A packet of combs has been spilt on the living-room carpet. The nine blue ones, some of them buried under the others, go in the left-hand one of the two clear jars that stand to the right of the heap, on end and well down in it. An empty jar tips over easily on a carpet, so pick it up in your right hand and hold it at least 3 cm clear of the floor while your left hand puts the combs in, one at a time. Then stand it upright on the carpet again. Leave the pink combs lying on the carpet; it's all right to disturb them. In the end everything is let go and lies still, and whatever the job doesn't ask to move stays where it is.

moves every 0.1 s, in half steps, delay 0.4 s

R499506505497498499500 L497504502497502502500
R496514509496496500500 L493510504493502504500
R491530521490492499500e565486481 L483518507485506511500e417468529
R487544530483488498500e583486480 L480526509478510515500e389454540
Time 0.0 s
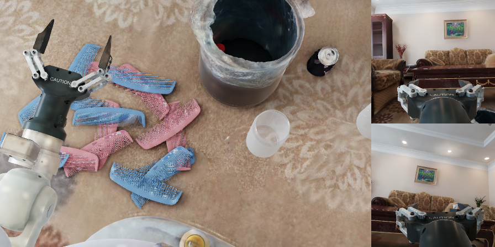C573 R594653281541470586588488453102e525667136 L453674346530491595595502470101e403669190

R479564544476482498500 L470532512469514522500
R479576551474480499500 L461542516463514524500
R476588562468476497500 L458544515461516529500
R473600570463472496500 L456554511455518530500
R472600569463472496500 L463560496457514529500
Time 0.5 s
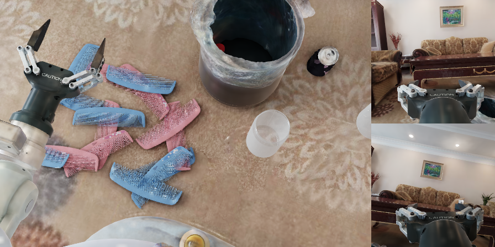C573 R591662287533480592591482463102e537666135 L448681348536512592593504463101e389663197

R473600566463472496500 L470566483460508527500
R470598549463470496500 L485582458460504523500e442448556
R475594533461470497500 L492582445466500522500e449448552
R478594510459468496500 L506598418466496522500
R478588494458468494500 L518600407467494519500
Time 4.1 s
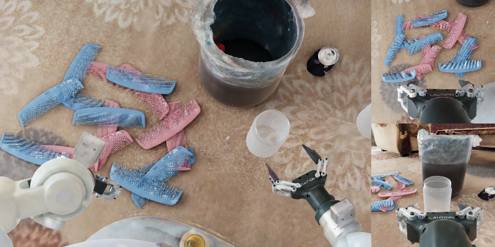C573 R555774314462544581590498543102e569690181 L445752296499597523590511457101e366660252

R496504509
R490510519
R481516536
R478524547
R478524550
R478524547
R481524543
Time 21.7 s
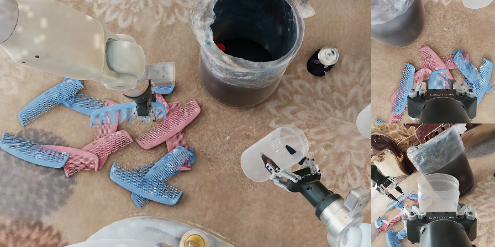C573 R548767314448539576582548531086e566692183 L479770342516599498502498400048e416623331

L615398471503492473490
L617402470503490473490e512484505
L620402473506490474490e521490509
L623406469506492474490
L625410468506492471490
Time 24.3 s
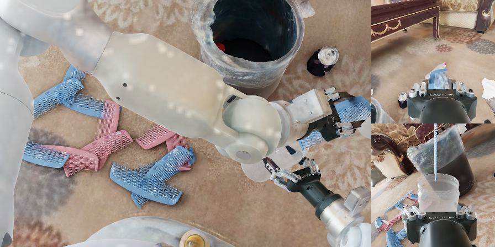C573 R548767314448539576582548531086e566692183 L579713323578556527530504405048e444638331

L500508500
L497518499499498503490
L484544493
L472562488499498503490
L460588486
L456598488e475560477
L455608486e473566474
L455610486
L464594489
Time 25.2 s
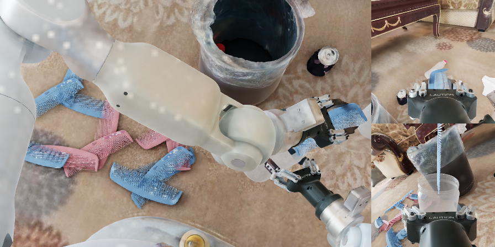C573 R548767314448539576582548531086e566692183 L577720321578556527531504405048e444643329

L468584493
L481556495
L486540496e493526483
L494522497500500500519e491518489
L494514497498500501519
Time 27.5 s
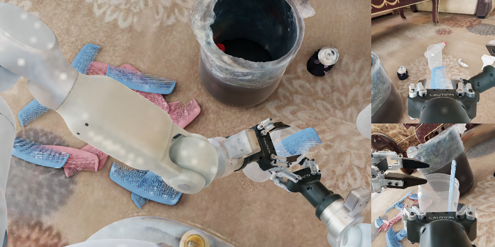C573 R548767314448539576582548531086e566692183 L549744315575562524528503404065e424650324

L365524501493518525500
L363526507496518525500e420458465
L362534505497516527500e428468463
L369534508499514526500
L369540504500516525500
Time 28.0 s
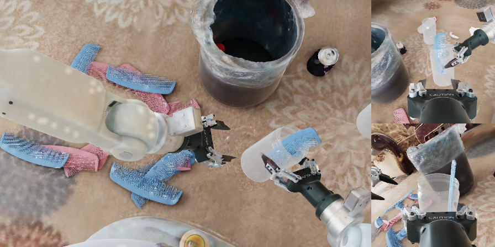C573 R548767314448539576582548531086e566692183 L517747315563577507514498401065e401636322

L366546507500516525500
L364552508501516527500
L368552511501516527500e470494476
L368558506501514527500e475502477
L371560507503512526500
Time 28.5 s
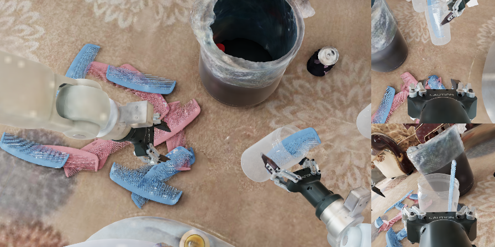C573 R548767314448539576582548531086e566692183 L483756316543590498498498400065e386627315

L371564504503514526500
L367566505503516526500
L369568504505516525500
L370570503505514525500e500524496
L379570502506514522500e502532496
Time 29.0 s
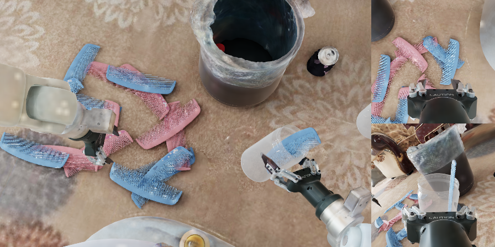C573 R548767314448539576582548531086e566692183 L450770318521598495483499401065e381626310

L385568504505512520500
L415560505503508514500
L433554504503506510500
L463536503
L478524501
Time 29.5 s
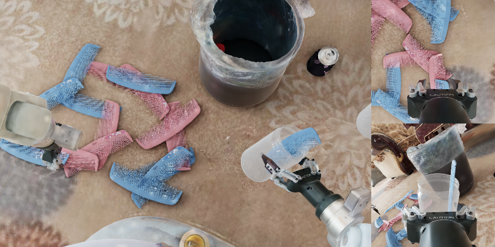C573 R548767314448539576582548531086e566692183 L417788319498600499469498405065e382631310

L494512501
L498504501
hold
hold
L506504499500500500493
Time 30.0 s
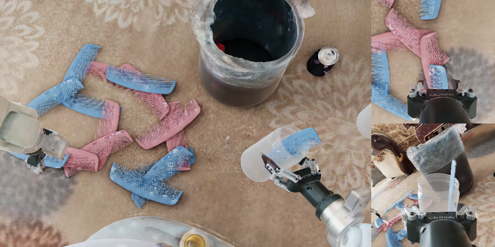C573 R548767314448539576582548531086e566692183 L408796319493600501467498406065e385636311

L511506499500500500493
L511504499500500500495
L509504500
L510508497500502500500
L508506498
hold
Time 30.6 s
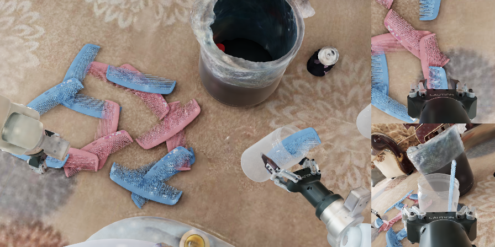C573 R548767314448539576582548531086e566692183 L409797319493600500467498406060e385637312

hold
L499504503
L500506500
L502506499
L502506499
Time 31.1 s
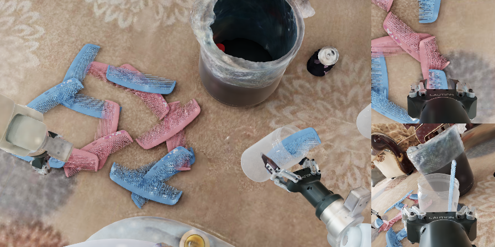C573 R548767314448539576582548531086e566692183 L410798318494600500466498406060e387638312

L503504501
L503504501
L503506501
L502506499
L502506499
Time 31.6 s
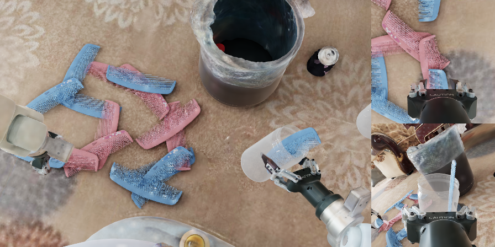C573 R548767314448539576582548531086e566692183 L410799318493600501466498406060e387639312

L502506499
L503506501
L500500500
hold
hold
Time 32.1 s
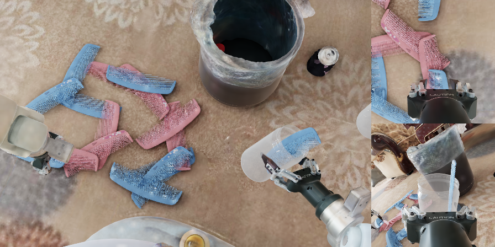C573 R548767314448539576582548531086e566692183 L410800318493600501466498406060e388639312

L500496500
L499494498
L501496497
L498498497500500500460
L499498498500500500460
L499498498500500500460
L499498498498500501460
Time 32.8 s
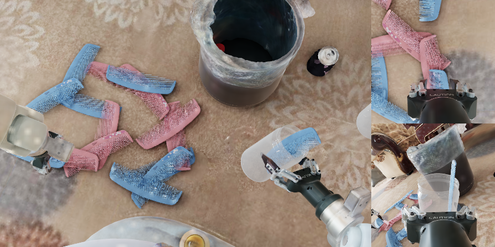C573 R548767314448539576582548531086e566692183 L410800319494600501466499406060e387639312

L499500498498500501460
L500500500500500500460
hold
hold
hold
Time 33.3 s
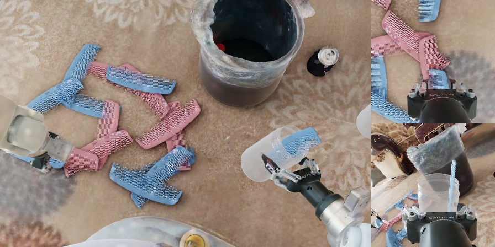C573 R548767314448539576582548531086e566692183 L410799318494600500466498406047e387639312

hold
L499490498
L500482500
L509454500499498494490
L519430501496498489490
L547412498496494484490
L579404501495492480490
L609404498495490480490
L622408504496486481490e469476469
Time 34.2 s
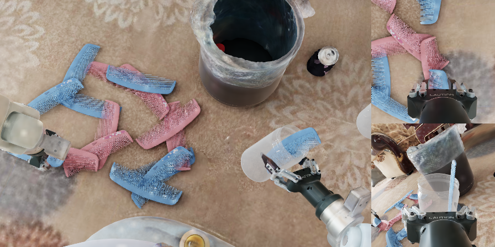C573 R548767314448539576582548531086e566692183 L410793318496600500466498406047e383634310

L629408500496486481490e476486474
L626410502498486480490
L625412498498488480490
L627412501498488480490
L626412502498486480490
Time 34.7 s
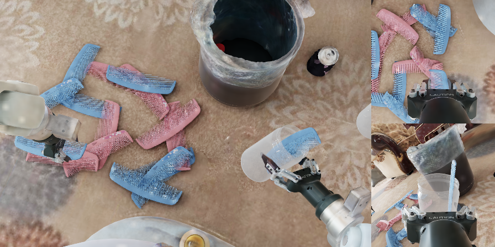C573 R548767314448539576582548531086e566692183 L431770318510599495476498403047e373623303

L627414504500488479490
L628416503501488481490
L627418501501488481490
L632422501500488479490
L630426502501486481490
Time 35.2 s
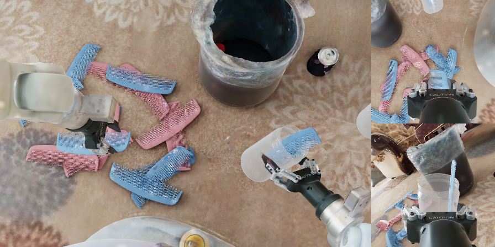C573 R548767314448539576582548531086e566692183 L460749318526596495489498401047e373621303

L632428501502486480490
L631430496502488480490
L630436497502486480490
L634438497502486480490
L634440497504486479490
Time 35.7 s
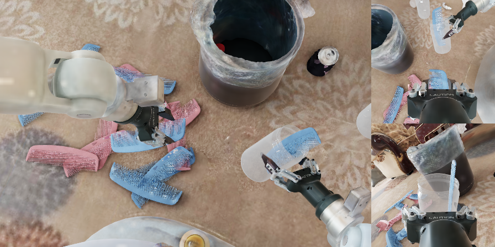C573 R548767314448539576582548531086e566692183 L492730318542591500503498400048e381624310

L638440500504486479490e596518551
L636446501504484479490e608514549
L636448505507484480490
L634454502508484482490
L637454502510484481490
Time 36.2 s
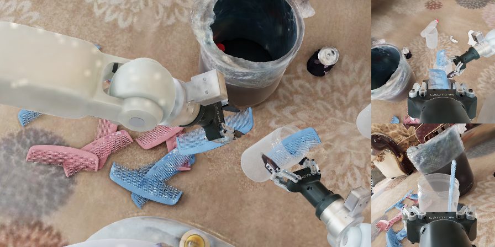C573 R548767314448539576582548531086e566692183 L529714317558581509518498402048e402633322

L623476506508488482490
L611494513507490484490e599526501
L584524521506492487490e571524496
L567540524505496488490
L535546521501498495490
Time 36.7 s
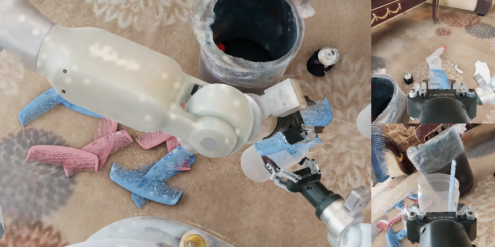C573 R548767314448539576582548531086e566692183 L560704317568570523530501405048e427639330

L522530515
L512512509
L506502503
hold
hold
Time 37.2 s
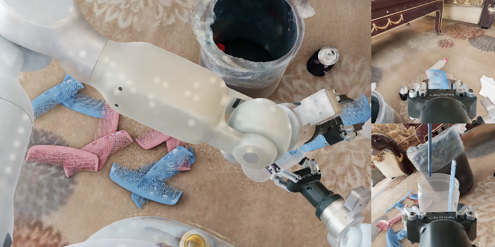C573 R548767314448539576582548531086e566692183 L577710321573562528534502406048e442645329

hold
L497506499502498496490
L492516498503496494490
L474546492
L465562490
L459582489
L457594490
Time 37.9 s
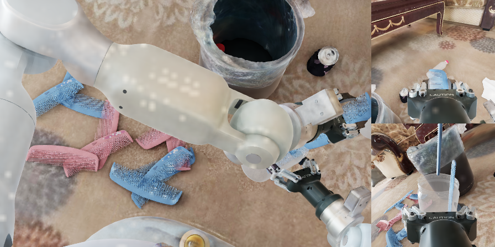C573 R548767314448539576582548531086e566692183 L578712321575559530536502407048e442648328

L454602492e467552470
L455602494e468554468
L463588496
L470574496
L481550499
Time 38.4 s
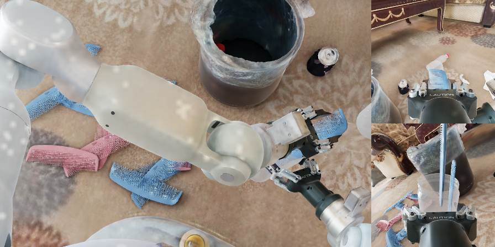C573 R548767314448539576582548531086e566692183 L570729319575559530536503407048e437654325

L486538499
L494518501502500499519
L496510498502500499519
L498504497500500500517
L499502498500500500506
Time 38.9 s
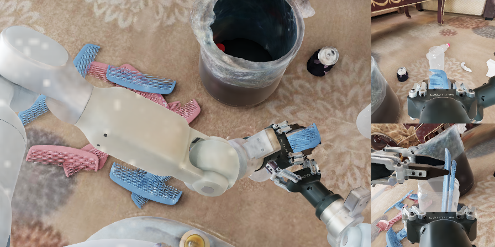C573 R548767314448539576582548531086e566692183 L563747318574560530536502407048e433662319

hold
hold
hold
L495496499
L489490497
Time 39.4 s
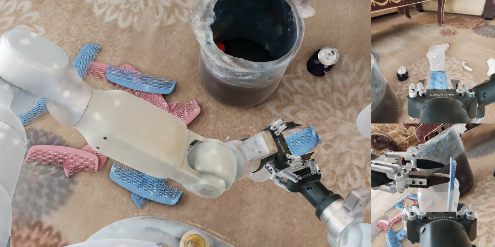C573 R548767314448539576582548531086e566692183 L562748317575559531536503407065e432663319

L467474487499502503500
L448460481499504505500
L421474471493514511500
L402496461488524519500
L384534467488532528500
L383554465488536532500e435452503
L380572472495536535500e452466497
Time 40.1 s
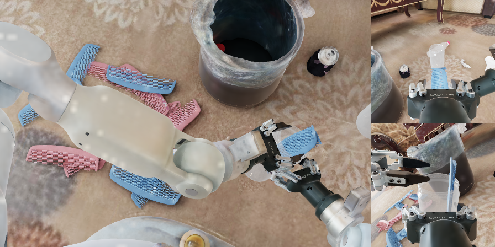C573 R548767314448539576582548531086e566692183 L552743313573563526531502405065e423657321

L384576474498534533500
L387584475501534534500
L384590479502532536500
L389594478505532534500
L393598478506532531500
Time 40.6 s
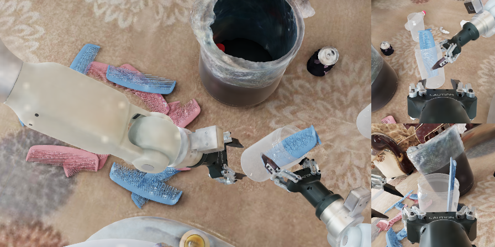C573 R548767314448539576582548531086e566692183 L525756305559581501503499400065e410646323

L397600476505530529500
L401600480509528527500
L421584483507520521500
L439570486503512514500
L465544495501506506500
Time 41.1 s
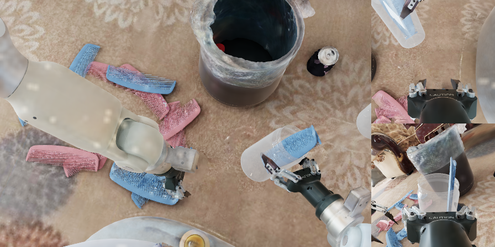C573 R548767314448539576582548531086e566692183 L498779299531594490473499404065e414645325

L480526498
L496510500
L497504499e509498504
hold
hold
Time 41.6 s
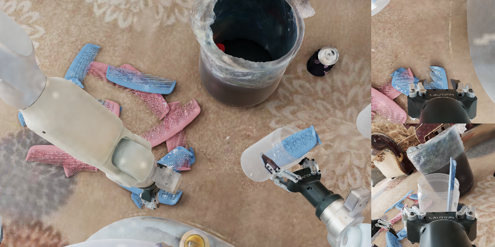C573 R548767314448539576582548531086e566692183 L483795296517598491461498408065e420651324

L502498503
hold
hold
hold
hold
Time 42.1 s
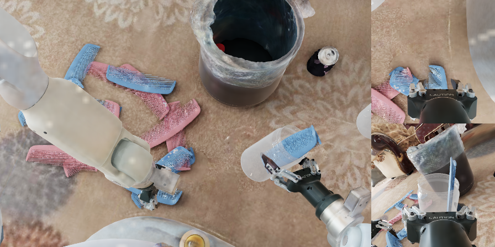C573 R548767314448539576582548531086e566692183 L482796295517598491461498408065e421651324

hold
L506504499
L510508497
L511510496
L510510497
L506512499e523504503
L503514501e523504503
L498516504
